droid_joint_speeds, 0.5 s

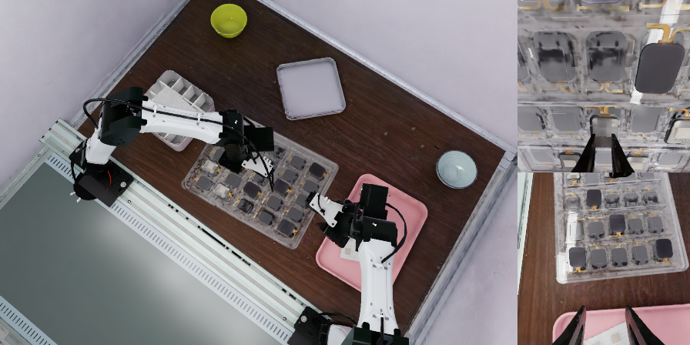R joints 24 83 59 -52 -28 -64, 233 -211 120, 0 50 -86, 100 2 1, 41. L joints -53 121 92 -59 0 32, 247 76 38, 2 -3 -100, -100 -10 -2, 16. Camera -17 -179 1175, 23 16 -96, 58 -81 0

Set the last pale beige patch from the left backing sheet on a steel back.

[0.00, 0.00, 0.00, 0.00, 0.00, 0.00, 0.58, -0.01, 0.03, 0.03, -0.03, 0.00, -0.01, 0.88]
